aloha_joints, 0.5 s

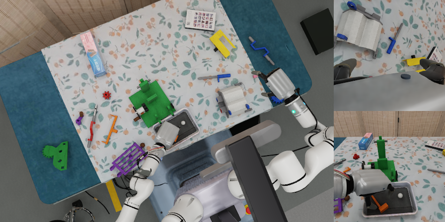R joints 5 -62 0 -92 -96 89 1, 308 -375 201, 40 43 -81, 85 14 50, 99, tips -9 40 130, -9 156 138, -17 87 82, -34 86 77, -53 91 74. L joints -5 -111 -47 -105 -52 17 -153, 263 34 44, -18 -16 -97, 64 -77 0, 44, tips -5 62 135, -4 128 143, 7 85 85, 25 87 81, 44 93 78. Camera 255 77 1385, 10 -5 -99, -44 -90 0
[-0.079, -1.931, -0.815, -1.837, -0.904, 0.298, -2.678, 0.44, -0.005, 0.062, 0.135, -0.004, 0.128, 0.143, 0.007, 0.085, 0.085, 0.025, 0.087, 0.081, 0.044, 0.093, 0.078, 0.080, -1.082, -0.002, -1.598, -1.675, 1.551, 0.014, 1.00, -0.009, 0.040, 0.130, -0.009, 0.156, 0.138, -0.017, 0.087, 0.082, -0.034, 0.086, 0.077, -0.053, 0.091, 0.074]

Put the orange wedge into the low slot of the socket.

[-0.134, -1.908, -0.727, -1.746, -0.952, 0.172, -2.661, 0.51, -0.005, 0.063, 0.135, -0.004, 0.127, 0.143, 0.007, 0.085, 0.085, 0.025, 0.087, 0.081, 0.044, 0.093, 0.078, 0.080, -1.082, -0.002, -1.598, -1.675, 1.551, 0.014, 1.00, -0.009, 0.040, 0.130, -0.009, 0.156, 0.138, -0.017, 0.087, 0.082, -0.034, 0.086, 0.077, -0.053, 0.091, 0.074]
